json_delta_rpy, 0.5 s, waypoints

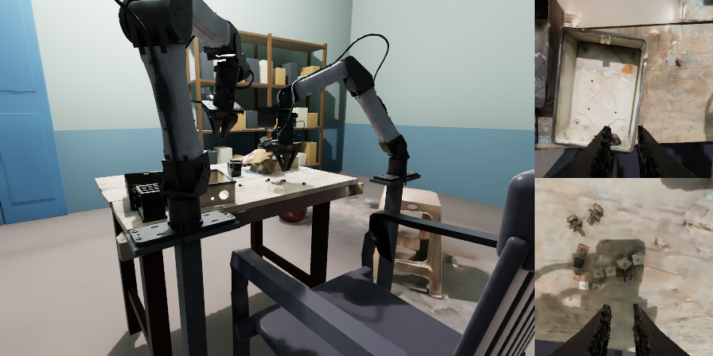R 225 -54 56, -2 0 -100, 19 -98 0, 19. L 203 215 185, 36 -1 -93, -6 -100 -1, 22. Camera -519 575 245, 78 -58 -23, -59 -81 0

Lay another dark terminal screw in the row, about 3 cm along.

{"right": {"position": {"x": 6.2, "y": 1.0, "z": -1.7}, "rotation": {"roll": -0.2, "pitch": -0.5, "yaw": -0.4}}, "left": {"position": {"x": 0.3, "y": 0.1, "z": 0.2}, "rotation": {"roll": 0.0, "pitch": -0.1, "yaw": 0.0}, "grip": 0.22}}
